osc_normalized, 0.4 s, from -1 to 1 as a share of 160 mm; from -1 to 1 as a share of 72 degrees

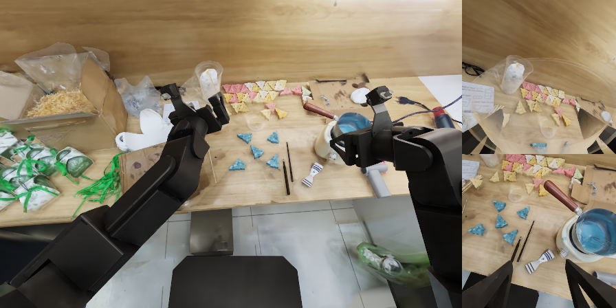R 485 -236 209, 63 23 -75, 33 -94 -1, 60. L 594 91 216, 97 -16 -18, -5 -88 48, 85. Base. Camera 219 28 594, 51 0 -86, 0 -100 1

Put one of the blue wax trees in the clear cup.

[0.136, 0.494, -0.240, 0.022, 0.205, -0.118, -0.23, -0.385, 0.361, 0.042, 0.517, -0.088, 0.034, -0.58, 0.001, 0.003, 0.000]
